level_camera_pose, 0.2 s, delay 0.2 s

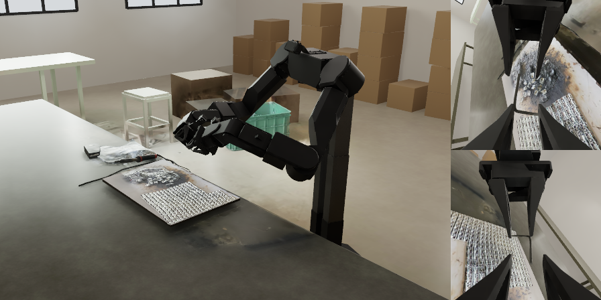R -144 615 1768, 9 3 -100, -71 -70 -8, 35. L -122 613 1714, -66 50 56, 68 71 19, 28. Camera 803, 0 34 94, 100 0 0
R464654692509503400429430492035 L469653678434550556568571519028

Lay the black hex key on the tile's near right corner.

R464654690508503400429430492035 L469653679434550556568571519022
